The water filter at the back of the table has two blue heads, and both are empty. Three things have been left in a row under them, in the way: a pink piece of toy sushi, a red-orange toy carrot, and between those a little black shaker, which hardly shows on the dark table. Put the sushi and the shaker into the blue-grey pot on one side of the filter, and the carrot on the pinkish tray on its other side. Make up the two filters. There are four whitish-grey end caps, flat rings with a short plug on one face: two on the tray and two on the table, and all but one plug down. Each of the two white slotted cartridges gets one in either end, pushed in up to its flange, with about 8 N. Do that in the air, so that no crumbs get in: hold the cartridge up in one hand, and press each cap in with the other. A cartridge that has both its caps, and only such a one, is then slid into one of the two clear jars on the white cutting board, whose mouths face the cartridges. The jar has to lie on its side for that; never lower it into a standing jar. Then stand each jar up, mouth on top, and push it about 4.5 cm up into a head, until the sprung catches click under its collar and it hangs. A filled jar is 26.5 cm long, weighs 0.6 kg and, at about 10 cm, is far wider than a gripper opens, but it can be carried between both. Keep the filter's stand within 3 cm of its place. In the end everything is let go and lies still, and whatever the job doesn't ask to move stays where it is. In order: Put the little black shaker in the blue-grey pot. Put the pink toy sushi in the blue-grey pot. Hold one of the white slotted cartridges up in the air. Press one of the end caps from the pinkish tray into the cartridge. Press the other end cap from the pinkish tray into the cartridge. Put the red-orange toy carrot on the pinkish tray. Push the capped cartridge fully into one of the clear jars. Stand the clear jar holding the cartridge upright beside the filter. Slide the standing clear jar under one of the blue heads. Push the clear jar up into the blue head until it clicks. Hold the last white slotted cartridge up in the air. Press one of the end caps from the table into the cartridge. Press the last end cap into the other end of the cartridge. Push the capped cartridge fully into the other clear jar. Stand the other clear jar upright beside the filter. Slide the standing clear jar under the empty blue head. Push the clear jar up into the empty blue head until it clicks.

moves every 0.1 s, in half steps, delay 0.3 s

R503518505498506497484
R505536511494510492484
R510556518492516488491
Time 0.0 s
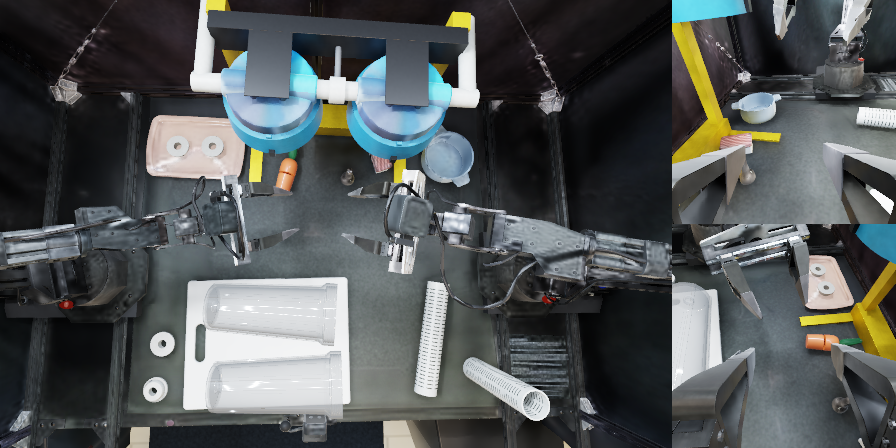C581 R507643274415550518515490598062 L486659279595524519483491598061

R511570519490520485500
R510560518494516487500
R509560516494514487500
R511568519493518486500
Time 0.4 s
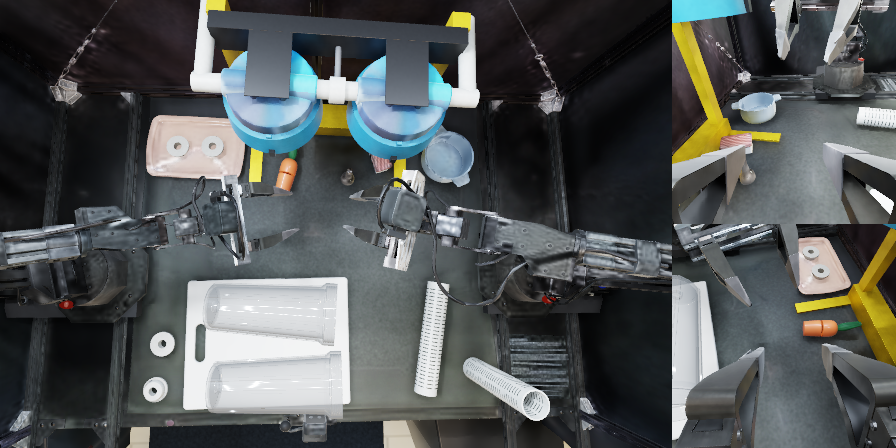C581 R509652277421556524526496596046 L486659279595524519483491598061

R511562516492516488500
R511564516494518487500
R512570518493520486500
R511562516495518486500
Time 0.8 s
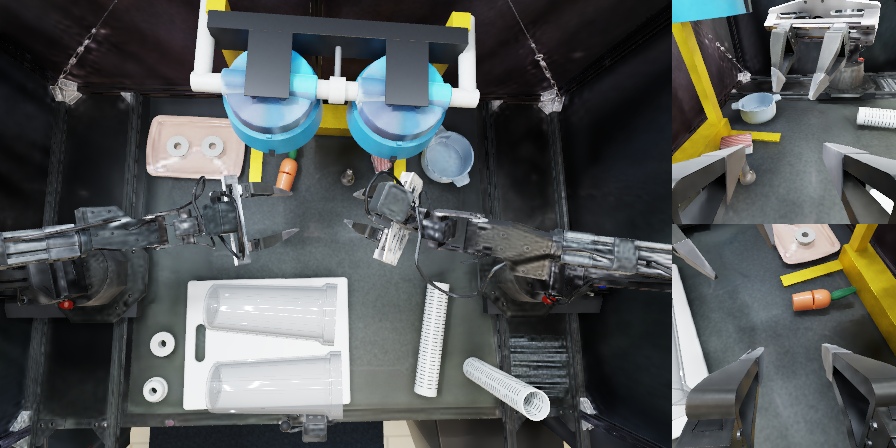C581 R511663281428564529537499593046 L486659279595524519483491598061

R512564518495518486500
R513568523494522487500
R511556519495518489500
R510552525494520487500
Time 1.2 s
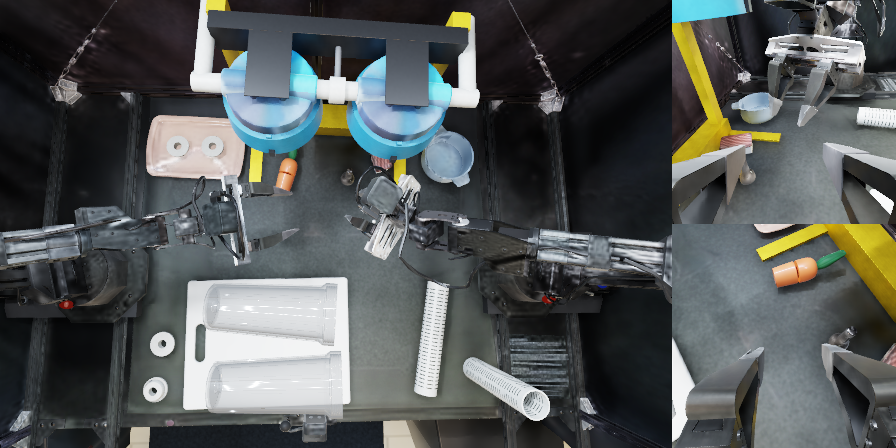C581 R513674285438570535549500587046 L486659279595524519483491598061

R512552535491526484500
R508540548489530484500
R502522549487530487500
R499506537490522492500
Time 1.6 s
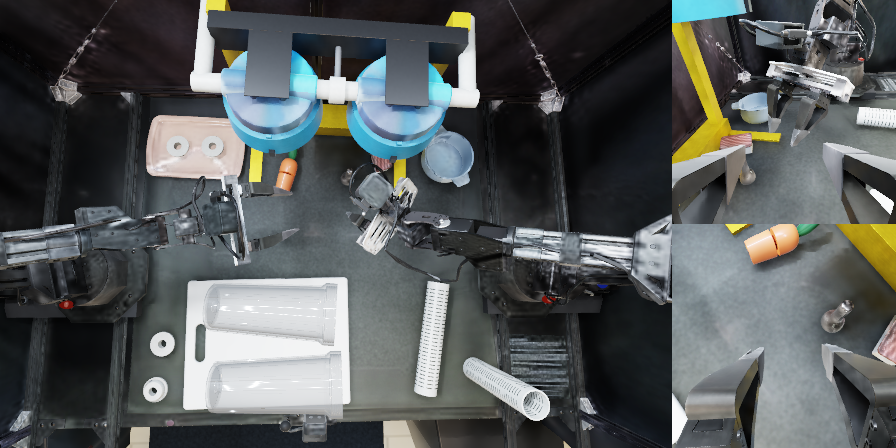C581 R515686289450577539561500579046 L486659279595524519483491598061

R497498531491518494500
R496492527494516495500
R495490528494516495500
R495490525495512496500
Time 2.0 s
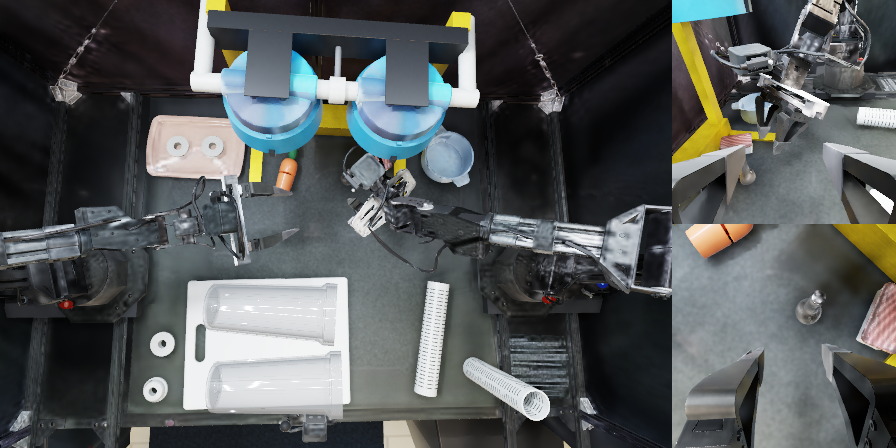C581 R517690296462584539572500569046 L486659279595524519483491598061

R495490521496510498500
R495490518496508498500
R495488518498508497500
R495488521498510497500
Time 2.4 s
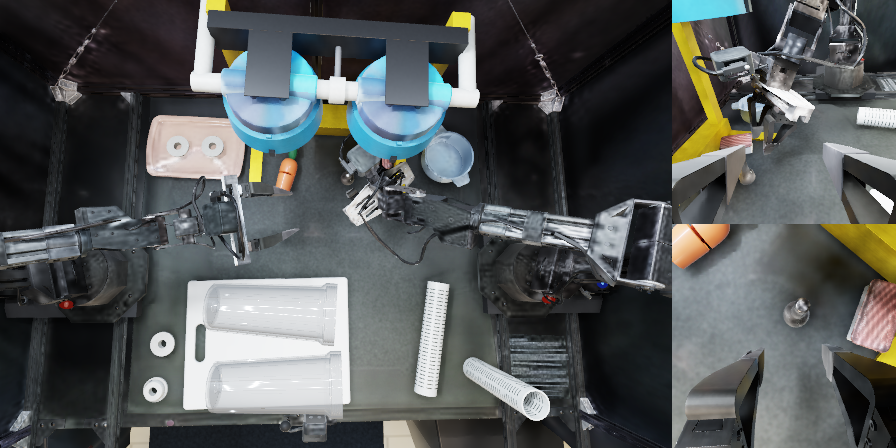C581 R517691300469587539578500563046 L486659279595524519483491598061

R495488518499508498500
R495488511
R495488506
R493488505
